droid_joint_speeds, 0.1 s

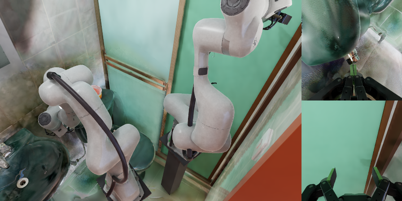R joints -40 -81 -3 -104 -42 88 15, -143 -377 832, 7 -94 -34, -100 -7 0, 87. L joints 11 39 -1 -120 -99 163 -129, 565 319 -52, 41 -24 -88, -71 52 -48, 0. Camera -431 428 1137, 51 -46 -73, -63 -78 5

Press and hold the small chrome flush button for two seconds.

[0.00, 0.00, 0.00, 0.00, 0.00, 0.00, 0.00, 0.00, -0.14, -0.62, 0.03, -0.47, 0.25, 0.10, 0.08, 0.54]
